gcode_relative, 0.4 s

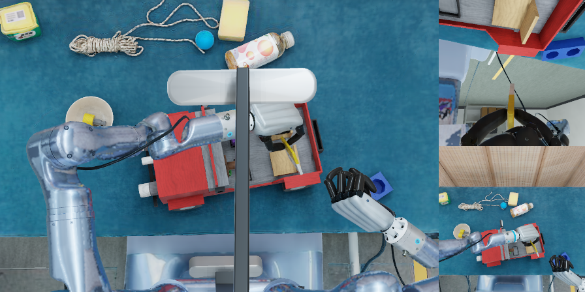R 276 -243 254, 78 24 -58, 0 93 38, 18, tips -29 100 107, -50 115 132, -53 87 95, -55 85 65, -70 83 53. L 337 -129 208, -61 -35 -71, 43 -90 8, 5, tips 17 103 106, 42 105 132, 38 76 82, 48 75 63, 62 70 51. Camera 49 14 1346, 25 0 -97, 0 -100 0

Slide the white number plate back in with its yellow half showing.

T1 G91 G1 X16.7 Y-45.5 Z-1.4 A1.3 B10.9 C-4.3 S23.8
T2 G91 G1 X17.7 Y-24.8 Z-15.3 A5.7 B-10.5 C-3.1 S0.0
